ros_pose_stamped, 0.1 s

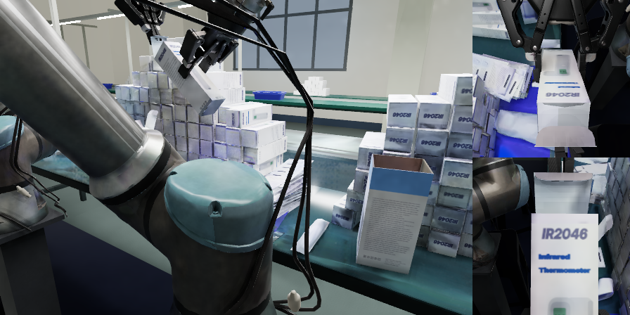R 260 -45 339, 0 70 -71, 100 0 0, 48. L 259 63 410, 0 -41 -91, -100 0 0, 6. Camera -245 -486 347, 80 53 -29, 55 -84 0
right_pose: {position: {x: 0.2597, y: -0.0447, z: 0.3392}, orientation: {x: -0.654, y: -0.653, z: -0.271, w: 0.268}}
right_gripper: {position: 0.0480}
left_pose: {position: {x: 0.2585, y: 0.0633, z: 0.4104}, orientation: {x: 0.691, y: -0.692, z: 0.147, w: 0.147}}
left_gripper: {position: 0.0055}

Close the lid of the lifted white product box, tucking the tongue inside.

right_pose: {position: {x: 0.2596, y: -0.0446, z: 0.3390}, orientation: {x: -0.655, y: -0.653, z: -0.271, w: 0.269}}
right_gripper: {position: 0.0470}
left_pose: {position: {x: 0.2584, y: 0.0513, z: 0.4134}, orientation: {x: 0.691, y: -0.692, z: 0.147, w: 0.147}}
left_gripper: {position: 0.0061}
